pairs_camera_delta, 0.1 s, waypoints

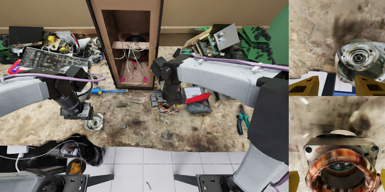R 100 42 561, 1 53 85, 99 -9 5, 88. L -262 90 512, -10 52 85, 99 5 9, 37. Camera 556, 0 -53 -85

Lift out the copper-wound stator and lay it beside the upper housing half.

R: position x=+1 y=+5 z=+5 rotation rx=-0.6 ry=+0.3 rz=-0.2 grip=-1 | L: position x=-20 y=-29 z=-65 rotation rx=-0.8 ry=-0.2 rz=+0.1 grip=+1
